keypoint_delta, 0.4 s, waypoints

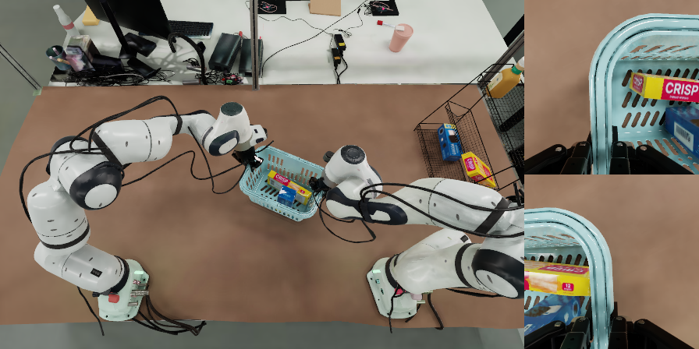R 231 1097 445, -10 99 4, 88 11 -46, 19. L -45 1101 566, 14 99 -9, 90 -16 -41, 19. Camera 1258, 0 90 44, 100 0 0

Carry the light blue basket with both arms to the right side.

R502511503461493518528505488 L502507505527499495457504523
